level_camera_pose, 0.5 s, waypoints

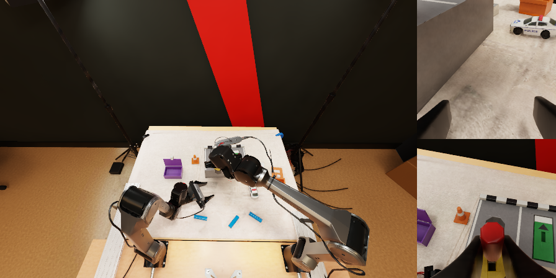R 29 584 389, -18 63 76, 97 -2 25, 16. L -23 833 339, 82 38 43, 47 -1 -88, 70. Camera 876, -2 77 63, 100 3 0
R507646347482563576597498525016 L494708335582538543547499412070

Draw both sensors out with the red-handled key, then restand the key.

R507660342469559575592498540000 L494708335582538543547499411072
